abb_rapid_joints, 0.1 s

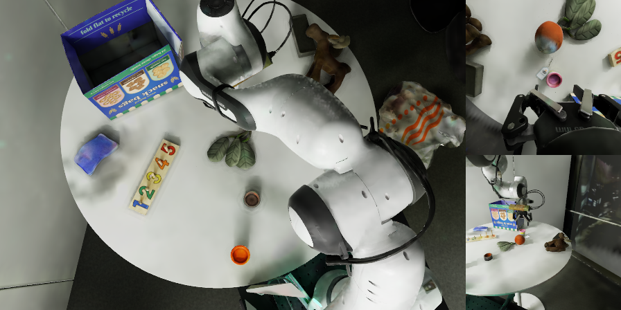R joints 9 26 2 -99 -2 126 -4, 652 117 99, 0 0 -100, -25 97 0, 87. Camera 184 243 1188, 22 -7 -97, -33 -95 0
MoveAbsJ [8.6,25.9,1.8,-99.0,-1.5,125.5,-3.8], vmax, fine, tool0;
g_MoveTo 87.5;

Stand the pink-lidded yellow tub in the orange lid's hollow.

MoveAbsJ [8.8,28.2,1.8,-100.5,-1.6,129.4,-3.5], vmax, fine, tool0;
